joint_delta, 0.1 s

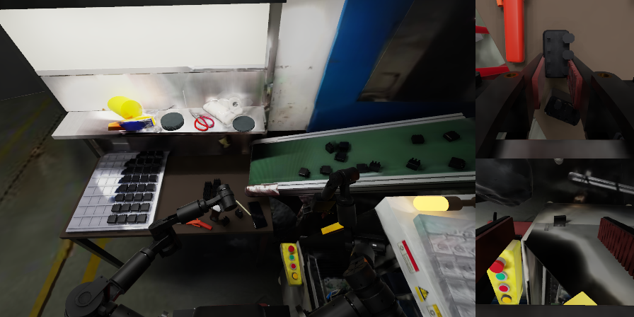R joints -70 61 125 -111 45 142 15, 438 -433 106, 0 0 -100, 2 -100 0, 86. L joints 12 99 -46 -53 -45 110 -135, 486 96 46, 9 18 -98, 91 -42 0, 21. Camera -59 -26 1216, 64 -1 -77, -3 -100 -1

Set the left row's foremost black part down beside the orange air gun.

L505505506515503488503496
